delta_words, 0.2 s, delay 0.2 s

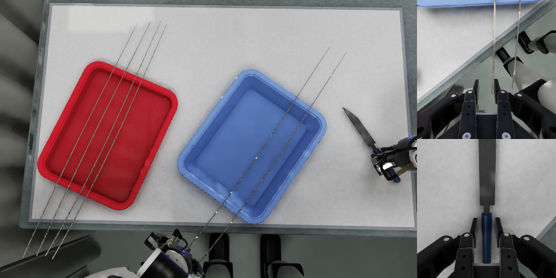R 417 817 84, -5 99 9, 85 -1 53, 27. L -67 754 -129, 5 100 6, 78 -1 -62, 27. Camera 837, -1 99 15, 100 1 0

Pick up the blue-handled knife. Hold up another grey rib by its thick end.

R right 0 tipaway 0 open 1 L right 5 down 11 near 8 tipnear 1 tipleft 1 open 1
